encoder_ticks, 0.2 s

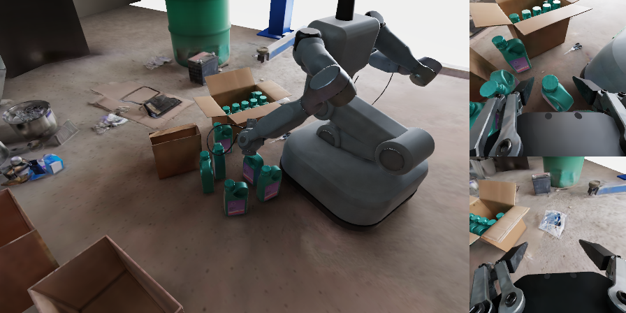R joints -122 70 70 135 27 -29 -29, 297 -337 361, 78 20 -59, 25 -97 -1, 101. L joints 151 -59 -76 -100 -32 -30 57, 54 430 280, 57 -51 -65, -66 -75 0, 75. Camera -709 1080 1105, 60 -43 -68, -58 -81 0
664,2839,2845,3583,2361,1718,1714,101,3769,1372,1184,916,1685,1712,2700,75

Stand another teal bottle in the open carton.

664,2839,2845,3583,2361,1718,1714,101,3718,1355,1212,954,1704,1711,2699,76
